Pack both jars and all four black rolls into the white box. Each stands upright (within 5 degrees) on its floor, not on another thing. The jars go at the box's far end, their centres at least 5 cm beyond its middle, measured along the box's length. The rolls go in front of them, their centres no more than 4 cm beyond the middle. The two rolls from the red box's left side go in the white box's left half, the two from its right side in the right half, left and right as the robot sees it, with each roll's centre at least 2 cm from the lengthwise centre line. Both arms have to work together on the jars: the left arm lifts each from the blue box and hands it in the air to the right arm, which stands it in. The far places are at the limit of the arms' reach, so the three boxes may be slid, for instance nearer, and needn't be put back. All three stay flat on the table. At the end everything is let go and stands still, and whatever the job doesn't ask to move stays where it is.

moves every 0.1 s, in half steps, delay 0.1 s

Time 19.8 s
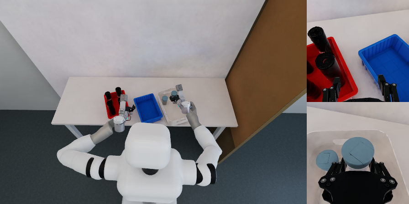C556 R545792458479557579404501474045e588750331 L457767419504553585600501494067e388739318

R500516500 L467518501504454499500
R497504500 L468518500503456500500
L470518502502456499500e681650420
L473532492495462493500e658608429
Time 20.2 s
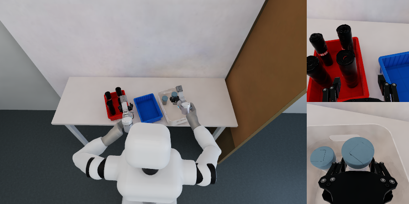C556 R546795458479557579403500474045e587750331 L450767421476547585597502526067e403754318

L480532492495474493500
L487510499499488498500
L494506499e520508491
L496502498e514506492
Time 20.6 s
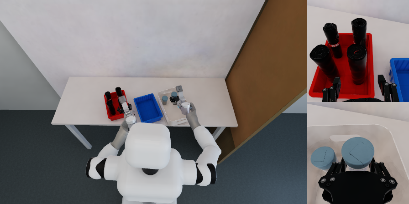C556 R546795458479557579404500474045e587750331 L447770420465550580592500540067e422766310

L499504498
hold
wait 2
R500512500500504500490 L495508511
R502524499500510500490 L489514522
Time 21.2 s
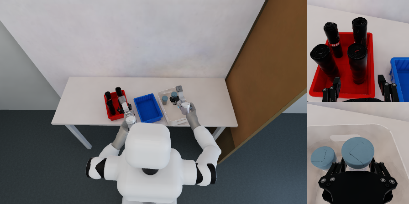C556 R546795458479557579403500474045e586750331 L446771420465550579592500540067e424767309

R502538499498512501490 L478524542e522504504
R502542499498512501490 L470530558e529504509
R503536500500508500490 L473540556
R502528499 L472536554
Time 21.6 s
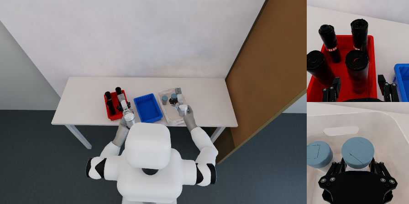C556 R546802458485557580402500481045e583753331 L443776429466550579592500540067e426767311

R503516500500502500514 L479524544
R502508499500500500514 L480518534e514498512
R500502500500500500511 L489508520501498502461e518502505
L496508505500498500461
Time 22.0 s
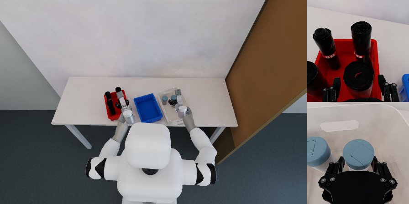C556 R546805458485557581402500482056e582753331 L439781437465550579591500540062e427766315

L501502502500500500472
L501500502500500500484
L501500502500500500484
L501500502500500500484
hold
R501486492 L500478500
R502470486 L500458500
